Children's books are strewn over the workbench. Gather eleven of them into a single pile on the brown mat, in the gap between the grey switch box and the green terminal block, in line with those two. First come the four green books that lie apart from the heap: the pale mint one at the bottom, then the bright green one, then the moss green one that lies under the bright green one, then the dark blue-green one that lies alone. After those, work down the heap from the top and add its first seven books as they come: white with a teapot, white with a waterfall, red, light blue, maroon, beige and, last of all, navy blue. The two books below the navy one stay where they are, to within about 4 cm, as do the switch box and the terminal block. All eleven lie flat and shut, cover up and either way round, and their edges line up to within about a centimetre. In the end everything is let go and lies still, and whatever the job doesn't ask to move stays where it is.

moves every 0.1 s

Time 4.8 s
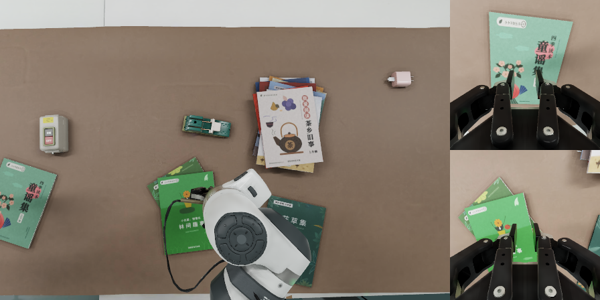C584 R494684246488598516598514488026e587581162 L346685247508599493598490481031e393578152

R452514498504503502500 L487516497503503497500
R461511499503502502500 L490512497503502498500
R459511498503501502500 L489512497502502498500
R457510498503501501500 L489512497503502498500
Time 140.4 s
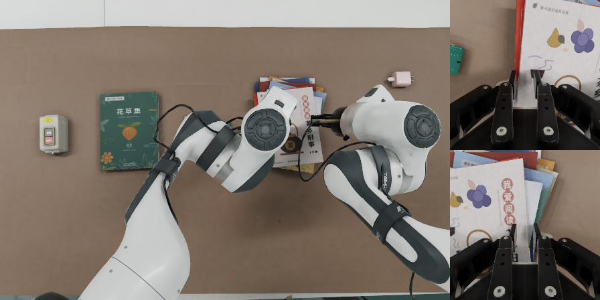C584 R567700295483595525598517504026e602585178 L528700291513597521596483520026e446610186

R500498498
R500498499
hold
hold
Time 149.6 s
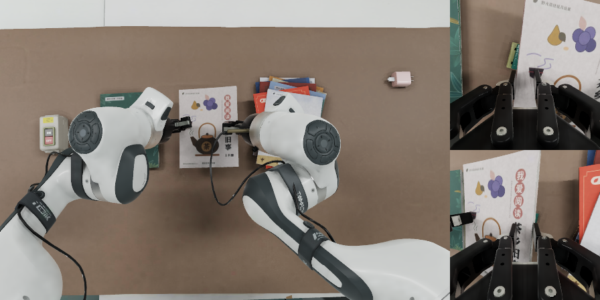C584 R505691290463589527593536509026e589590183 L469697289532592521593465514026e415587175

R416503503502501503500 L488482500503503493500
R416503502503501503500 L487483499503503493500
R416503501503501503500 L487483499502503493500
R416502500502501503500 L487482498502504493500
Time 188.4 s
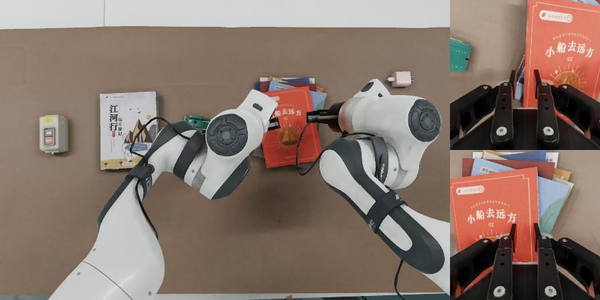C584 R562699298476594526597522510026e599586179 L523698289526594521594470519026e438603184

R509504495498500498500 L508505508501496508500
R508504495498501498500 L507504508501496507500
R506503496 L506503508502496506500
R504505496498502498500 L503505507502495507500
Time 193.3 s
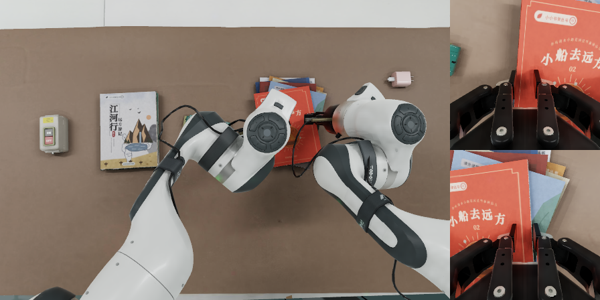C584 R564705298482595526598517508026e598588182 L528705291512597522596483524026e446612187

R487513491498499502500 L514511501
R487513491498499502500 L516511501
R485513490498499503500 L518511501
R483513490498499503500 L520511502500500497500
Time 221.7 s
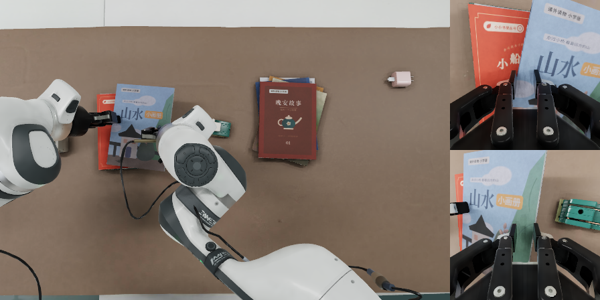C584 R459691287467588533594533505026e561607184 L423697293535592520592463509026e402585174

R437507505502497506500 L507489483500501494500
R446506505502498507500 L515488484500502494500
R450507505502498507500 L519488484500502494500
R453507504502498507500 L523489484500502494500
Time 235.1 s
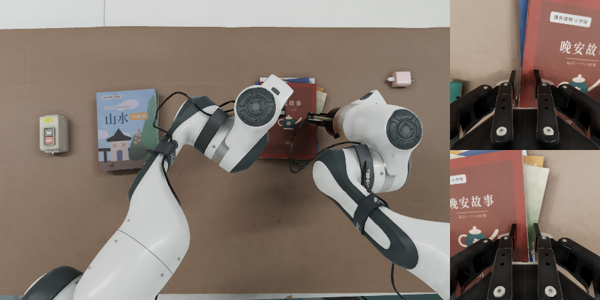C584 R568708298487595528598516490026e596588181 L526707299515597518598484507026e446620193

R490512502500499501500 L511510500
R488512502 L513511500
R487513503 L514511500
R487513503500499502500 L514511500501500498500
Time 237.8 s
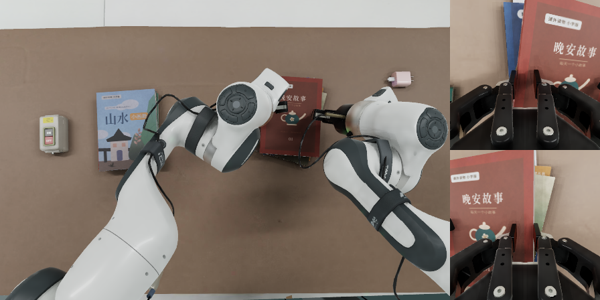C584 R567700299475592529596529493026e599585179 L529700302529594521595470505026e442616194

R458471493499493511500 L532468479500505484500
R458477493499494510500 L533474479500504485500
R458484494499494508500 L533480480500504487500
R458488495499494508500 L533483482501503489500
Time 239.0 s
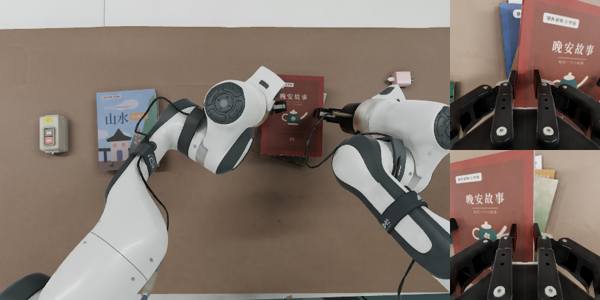C584 R566695298471591530595532494026e600584176 L529696301533592520594465504026e439612193

R444491494499495507500 L519485482501503490500
R436491494499495507500 L511485482501503490500
R424491494500495507500 L499485482501503490500
R430491496500496507500 L505484482501502490500
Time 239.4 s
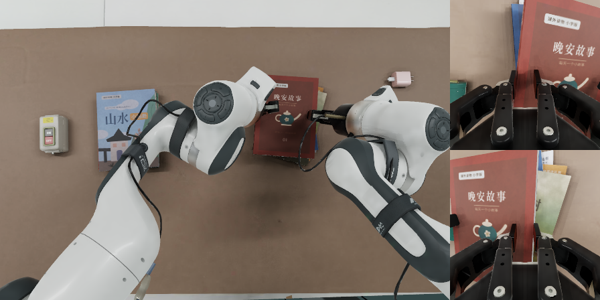C584 R560695297470591529594533497026e599584176 L523696301533592520594465504026e436609192

R425491497500497506500 L499483481501502490500
R421492498500497506500 L496483479501502491500
R416493500501497505500 L489484478501502491500
R426494502501497505500 L499484478501502491500
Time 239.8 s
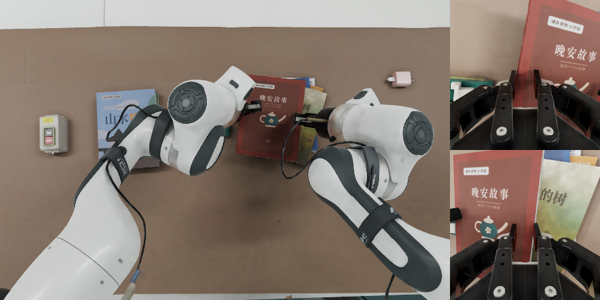C584 R549693295468591529594534498026e597584175 L512696301534592520594465505026e431604190

R432496504501497505500 L505484478501502491500
R431498505501497504500 L504484478502502491500
R424499506502497504500 L497484479502502491500
R418499506502497504500 L491485479502502492500
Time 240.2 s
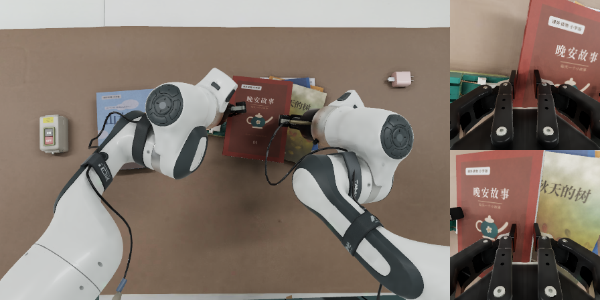C584 R540693294469590529594533499026e594585176 L503696300534592520593464505026e427600188

R427500506501498505500 L500484480501502492500
R426500506501498505500 L498483479502502492500
R424499506502497505500 L497483480502502492500
R419499506502497505500 L492484480502501492500
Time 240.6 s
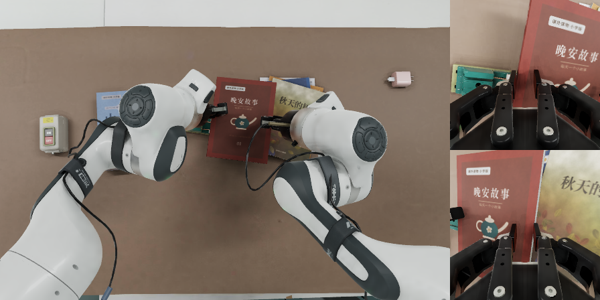C584 R529693293468590529594533500026e591586177 L492696299534592519593464506026e422596186

R428499506502498505500 L501484480502501492500
R426500506502498505500 L499484480502501493500
R424500506502498505500 L497484481502502493500
R419499506503498504500 L492484481502502492500
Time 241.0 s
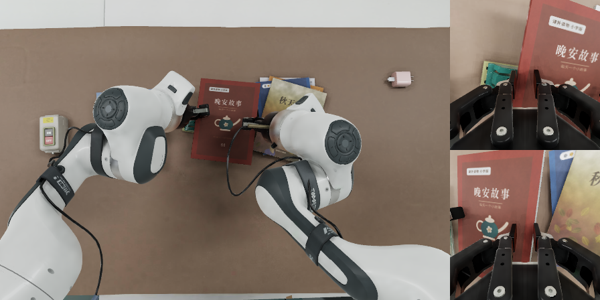C584 R518693292468590530594534501026e588588179 L481696298534592519593464507026e418593183

R429499507503498505500 L502484482502502492500
R426500506503498505500 L499484481502502493500
R425500506503497505500 L497484481502501493500
R420500506503497505500 L493484481502501493500
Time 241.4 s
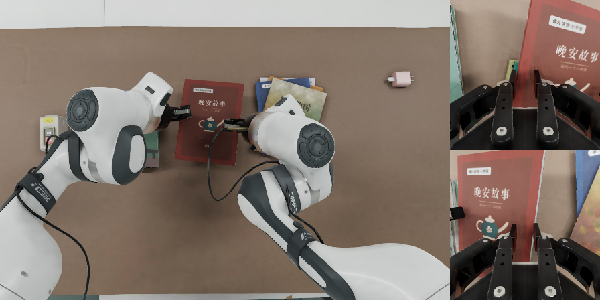C584 R507693292467589531594534502026e583590180 L470696297534592519593464507026e414590181

R430500506502498505500 L503484482502502493500
R427500505502498505500 L500484482502502494500
R425500505502498505500 L498485481502502494500
R420500504502498505500 L493485481501502493500
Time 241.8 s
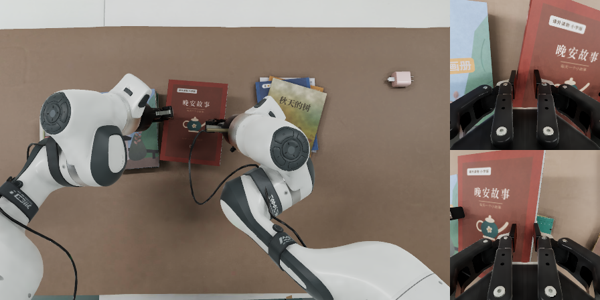C584 R497693292467589532594534503026e579593182 L460696296534592520593464508026e411589179

R430500504502498505500 L503486481501502493500
R427500503501498505500 L500486480501502494500
R425500503501498504500 L498486480500502494500
R421499502501498504500 L494486480500502494500
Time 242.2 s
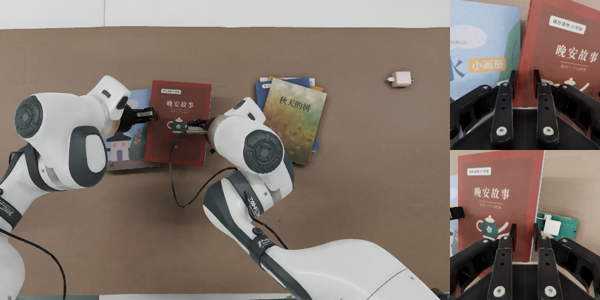C584 R485693291466588532594534504026e573597184 L448696296534592521593464509026e408587176

R415499501502498505500 L488486479500502494500
R428500502502498505500 L501486480500502494500
R427500502501498505500 L500486480500502494500
R431500502501498505500 L504486481500502493500
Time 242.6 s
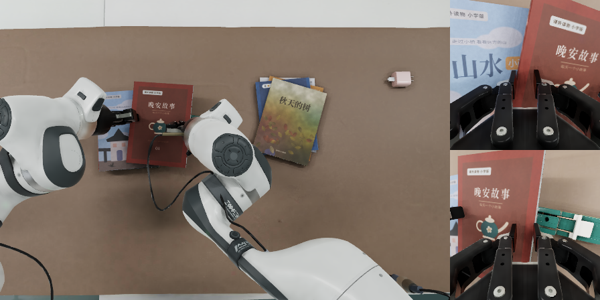C584 R473693291466588533594534506026e567602185 L436696294533592521593464510026e405585174

R425500501501498505500 L498487481500503493500
R421500501502498506500 L494487480500503493500
R426501501502498506500 L498488481500503493500
R430502501502498506500 L502488481500503493500
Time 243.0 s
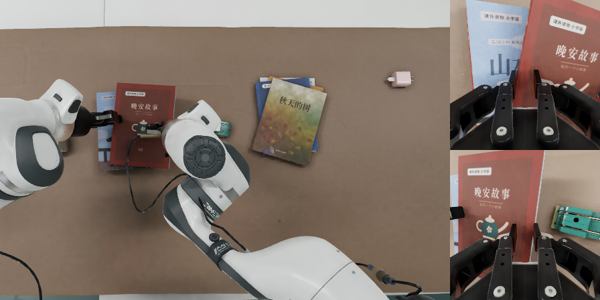C584 R461693290465588533594535507026e562608186 L424696293534592521593464510026e403585173

R436502501501498505500 L509489482500503493500
R441502501501498505500 L514489483500503493500
R447501501501499505500 L520488484500503493500
R451501501502499506500 L523488484500503493500
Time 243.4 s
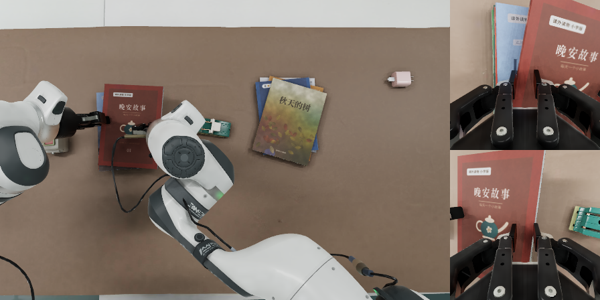C584 R453693290465588533594534507026e557613187 L416696293533592522593464511026e401584172

R454501500502499506500 L526489484500503493500
R456501499501499506500 L528489483500503493500
R457501498501499506500 L529489483500503493500
R458501498501499506500 L530489483500504493500
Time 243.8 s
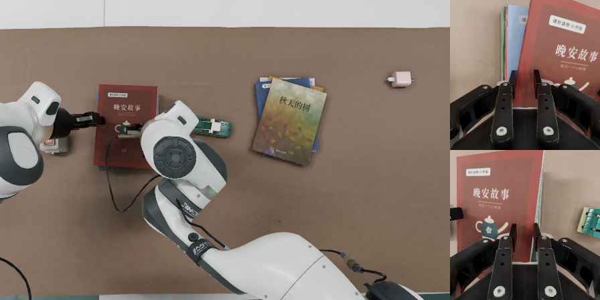C584 R450694290465588533594534508026e555616188 L413697293533592522593464512026e400584172

R459501498501499506500 L531490484500504493500
R460502498501499506500 L532491484500504492500
R463502498501499506500 L535491484500504492500
R465502498501499506500 L537491484500504492500
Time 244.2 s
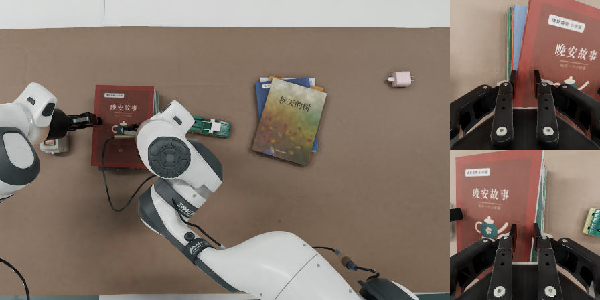C584 R448695290466588533594534508026e554619188 L411697292533592522593464511026e400584172

R467501497501499506500 L539490485500504493500
R467500497501499506500 L540490486500503493500
R467499496501499506500 L540489486500503493500
R467498496501499506500 L540489486500503493500
R468498496501499506500 L540489486500503493500
R467498496501499506500 L540489486500503493500
R467498496501499507500 L540489486500503493500
R467498496501499507500 L540489486500503493500
R467498496501499507500 L540489486500503493500
R467498496501499507500 L540489486500503493500
R468500496501499507500 L540489485500503493500
R468501497501499507500 L541490484500503493500
R469504498501499507500 L541491482500503493500
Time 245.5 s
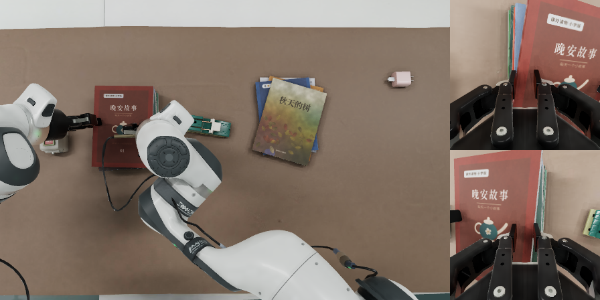C584 R448696291466588533594533508026e554620189 L410698292533592522593464511026e400584172

R469506500501499507500 L542492480500503493500
R470508501501499507500 L542494479500503493500
R470509502501499507500 L542495480500504493500
R469507501501499507500 L542493483501504493500
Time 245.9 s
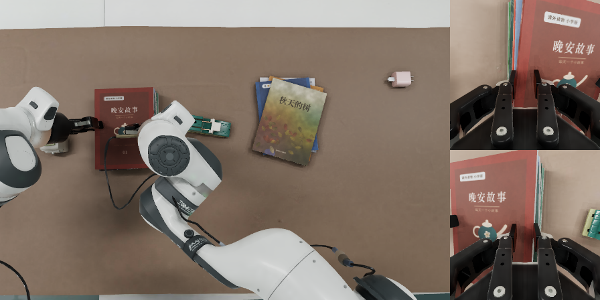C584 R448698291467588533594532508026e553621189 L411699290534592520592464512026e400584172

R468506500501499508500 L541494486501503493500
R467506500501499508500 L540495487502503494500
R467504499501499508500 L540495488502503494500
R466504499502499508500 L539496490502503494500
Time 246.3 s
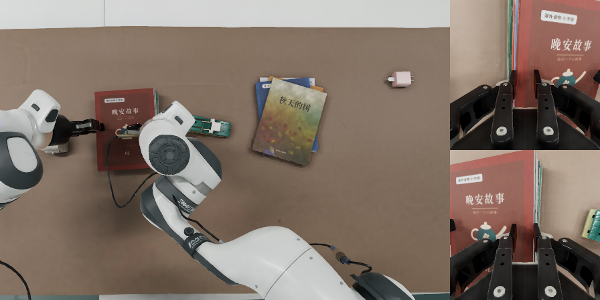C584 R448701291468589533595532508026e553622190 L411700288534592520592463512026e400584172

R466504499502499509500 L539497491502503494500
R466503498502499509500 L539497492502503494500
R466502497501499509500 L539497492502503494500
R466502497501499508500 L539497492502502494500
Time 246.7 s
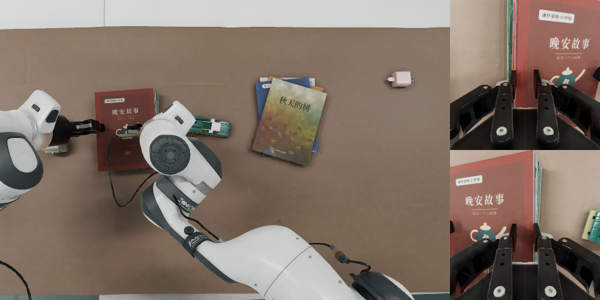C584 R449702292468589533594532508026e553623190 L412701288535592520592463511026e400584172

R466502497501499508500 L539497492502502494500
R466502497501499508500 L539497492502502494500
R466502496501499508500 L539497492502503494500
R466502496501499508500 L539497492502503494500
R466502496501499508500 L539497492502503494500
R466502496501499508500 L539497492502502494500
R466502496501499508500 L539497492502502494500
R466501496501499508500 L539496492502502495500
R466501496501499508500 L539494492502502495500
R466499496501499508500 L538492492502502495500
R465498496501499508500 L538489492502502495500
R465497495501499508500 L537487493502502495500
R464496495501499508500 L536486494502502495500
R464497494501499508500 L536487494502502495500
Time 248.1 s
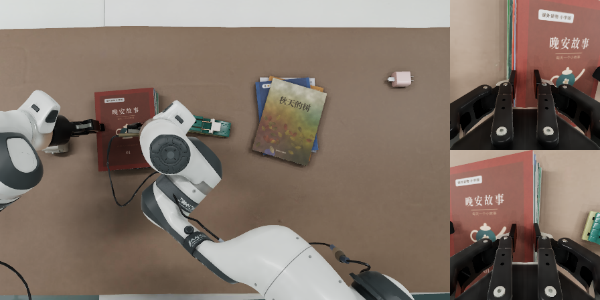C584 R449701292467588533594532508026e553623190 L412700288535592520592463511026e400584172

R463498494501499508500 L535489495502502495500
R463499494501499508500 L535492494502502495500
R463500494501499508500 L535494494501502495500
R464501493501499508500 L536496494501503495500
R464501493501498508500 L536499494502503495500
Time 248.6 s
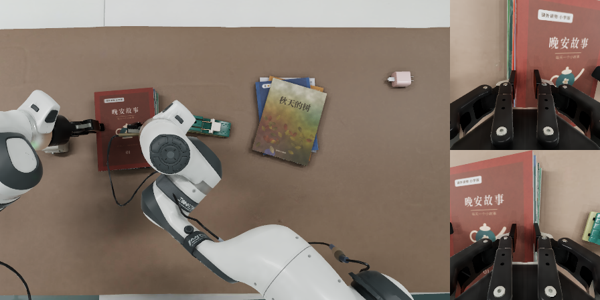C584 R448702292467588533594532508026e553623190 L411700288535592520592463511026e400584172

R464502493501498508500 L536500494502503495500
R464502493501498508500 L536500495502503495500
R464502493501498508500 L536500495502502494500
R464502493501498508500 L536500495501502494500
R464502493501498508500 L536500495501502494500
R464502493501498508500 L536500495501502495500
R464502493501498508500 L536500495501502495500
R464502493501498508500 L536500495501502495500
R464502493501498508500 L536500495501502495500
R464502493501498508500 L536500495501502495500
R474504497501500504500 L524501496501501500500
R485507501500502500500 L511502496501499505500
R496509504500503495500 L499503497501498510500
R507511507499504491500 L488503498501496513500
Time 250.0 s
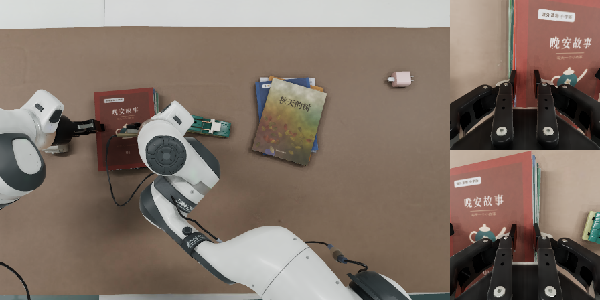C584 R448702292470589534595529506026e552624190 L411701288530594519594468511026e400584172

R508507507499504492500 L489497497501497510500
R507501508499503495500 L491492497502498506500
R512494508 L501484498503499500500
R518490506499502500500 L511478499504501497500
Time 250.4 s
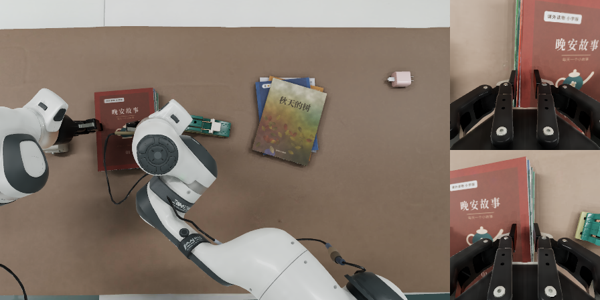C584 R450700294475590535597526504026e552624189 L410700289524595519596473512026e401584171

R532488503499502501500 L526475500504502493500
R543487500498503502500 L539475500504504490500
R538491497497502502500 L533481499503504491500
R544496493497502502500 L536487500503505492500
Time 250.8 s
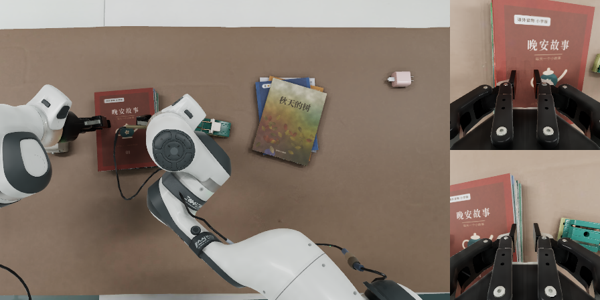C584 R459695296475590537596527501026e556617188 L418695290530593521594467510026e402583170

R546500491497501502500 L539491501503506493500
R543503490497501502500 L540493502504506493500
R547504490496501502500 L545495503504506494500
R549503490496501502500 L547497505503506496500
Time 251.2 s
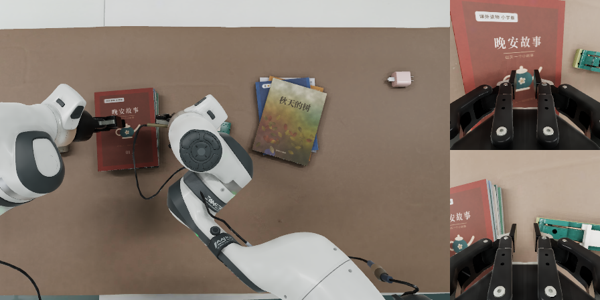C584 R471695296476590537596528496026e561608186 L430693290536591520593463505026e404583170

R551503490496501502500 L548499508503506497500
R552502490497501502500 L550500511503505497500
R552502489497501502500 L550502513503503498500
R551502489497501502500 L550503514503502498500
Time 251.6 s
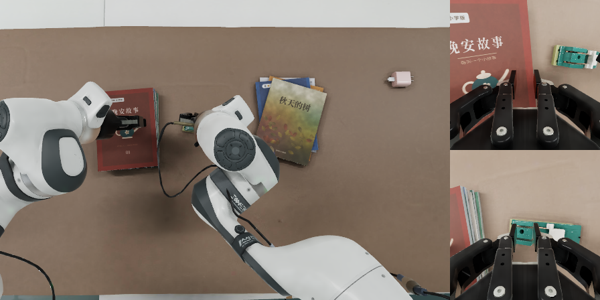C584 R486695296477590537596528492026e568601184 L445692291539590519592461498026e406584172

R537502489497500502500 L536503512503501499500
R536501490498500501500 L535503512503501499500
R537501491498501502500 L536503512503501500500
R543501492498501502500 L541502513503502500500
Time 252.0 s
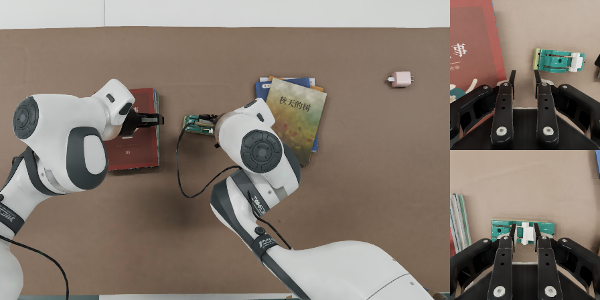C584 R497695295477590536595528489026e573596182 L456693293540590518592460495026e409586175

R535501494 L533502512503501500500
R538500494498500501500 L535502512503501500500
R539500494498501501500 L537503513503502500500
R543500494498501502500 L542503513503502500500
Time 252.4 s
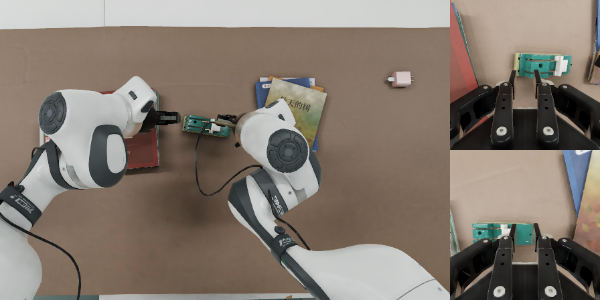C584 R508695294479591536595528485026e578592180 L467693294541590517591460491026e412588178

R534500495 L534503512503501500500
R536500495499500502500 L536503513503501500500
R537499494499501502500 L538503514503502500500
R542499494499501502500 L544502514504502500500
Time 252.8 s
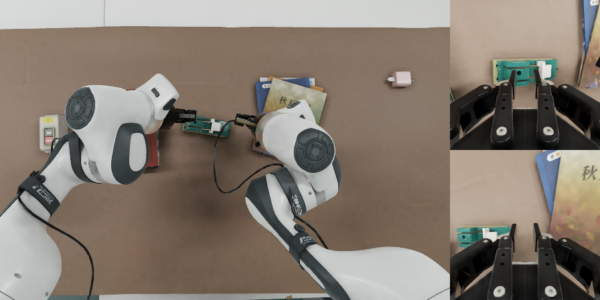C584 R519695294479591536594529482026e582589178 L479693296541590517591461488026e415591181

R533499495 L535502513503501500500
R535499495499501501500 L538503513503501499500
R537499495 L539503513503502499500
R542499495499501502500 L544502514503502499500
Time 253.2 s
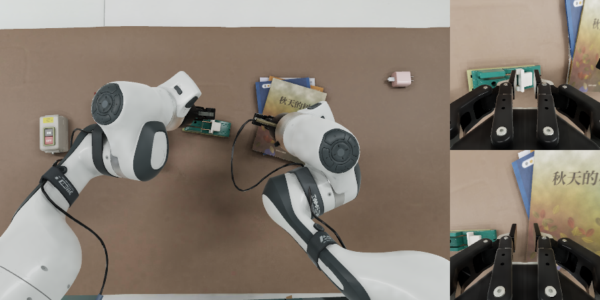C584 R530695294480591535593528478026e586587176 L490693297541589516591461485026e419594185

R533499496 L536502512503502499500
R536498496499501501500 L538502512503502500500
R536498496499501501500 L540502512503502501500
R541498496499502501500 L546502513503502501500
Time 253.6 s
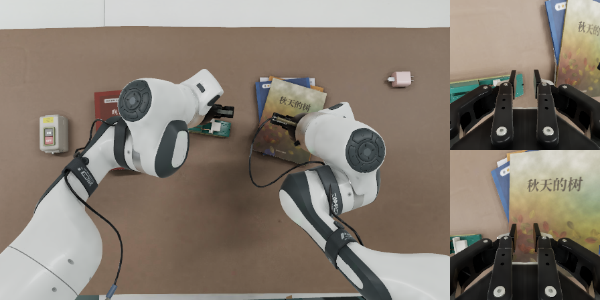C584 R542695294482592535593528475026e590585174 L501693299541589517590462481026e423598188

R531498496 L536502511
R533500496499501500500 L537505511501501502500
R534502495499501499500 L537507512501501504500
R536503496498501499500 L538506512502501505500
